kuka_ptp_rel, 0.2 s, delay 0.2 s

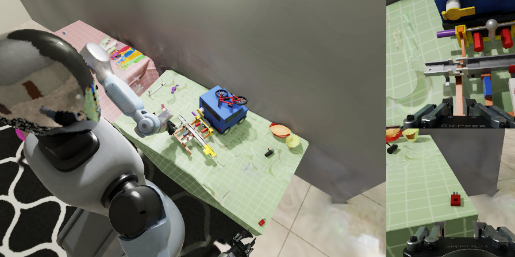R joints -115 36 24 95 56 31 12, 275 -484 18, 88 -12 -47, -15 -99 -3, 38. L joints -15 -51 87 -118 -111 1 -75, 429 126 94, 57 8 -81, -19 -95 -23, 16. Camera -15 -393 1122, 41 36 -84, 67 -75 0

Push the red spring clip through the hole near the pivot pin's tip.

R: PTP_REL {A1 1.77, A2 -0.12, A3 1.15, A4 0.86, A5 0.58, A6 -4.21, A7 0.69}
R: GRIP(39.6)
L: GRIP(14.3)
